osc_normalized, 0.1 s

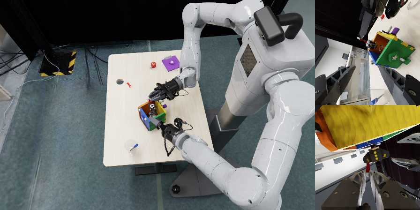R 420 -83 200, 88 47 1, -45 84 31, 11. L 414 43 178, 61 -72 -34, -47 2 -88, 59. Camera 428 470 1071, -4 -50 -86, -100 9 0

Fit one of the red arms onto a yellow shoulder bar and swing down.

[0.006, -0.011, -0.004, 0.095, 0.050, 0.005, 1.00, 0.000, 0.000, 0.000, 0.000, 0.000, 0.000, -0.53]
